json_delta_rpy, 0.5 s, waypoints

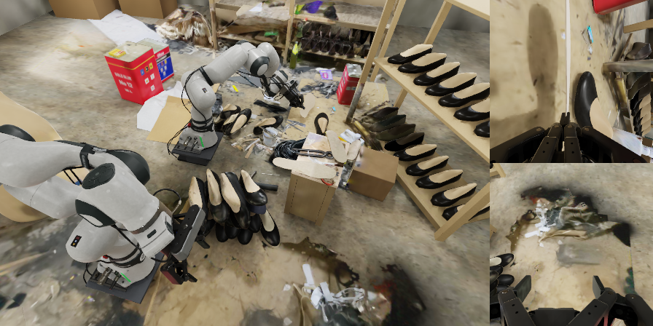R 350 -441 528, 50 -1 -86, 0 -100 2, 89. L 509 942 76, 77 -8 -63, 62 -12 77, 2. Camera 538 -682 1233, -18 65 -74, 96 27 0

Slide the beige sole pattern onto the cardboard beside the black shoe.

{"left": {"position": {"x": -0.4, "y": 10.4, "z": -6.6}, "rotation": {"roll": 0.2, "pitch": 0.2, "yaw": 0.6}, "grip": 0.00}}
